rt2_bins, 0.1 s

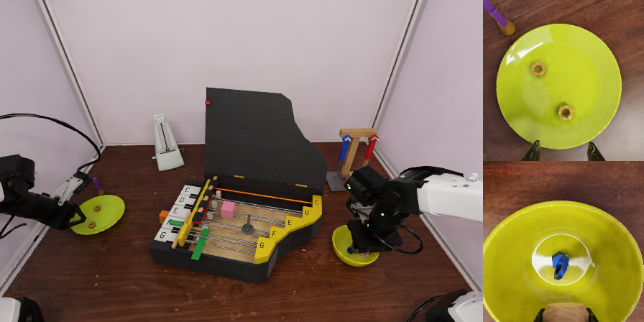R 197 -310 59, 14 0 -99, 5 -100 1, 30. L 303 446 73, 47 -19 -86, -41 -91 -2, 39. Camera -163 -8 630, 78 -1 -62, -2 -100 -1

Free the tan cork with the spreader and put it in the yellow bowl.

0 128 128 126 128 128 129 255 128 128 128 128 128 128 154
